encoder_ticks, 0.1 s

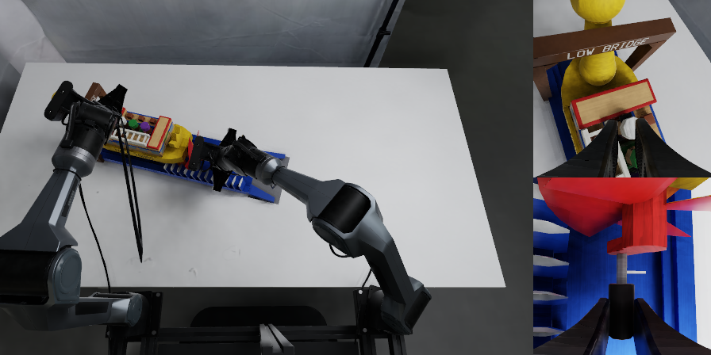R joints 65 133 -100 -6 34 -26, 376 115 47, 36 34 -87, 92 -25 29, 16. L joints -6 91 -73 29 46 -78, 416 358 203, 55 33 -77, 77 -55 32, 12. Camera -6 2 851, 38 -2 -92, -1 -100 2
2793,3563,913,1978,2434,1747,16,1979,3089,1217,2380,2567,1155,12

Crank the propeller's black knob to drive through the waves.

2811,3556,917,1963,2419,1763,0,1979,3089,1217,2380,2567,1155,12
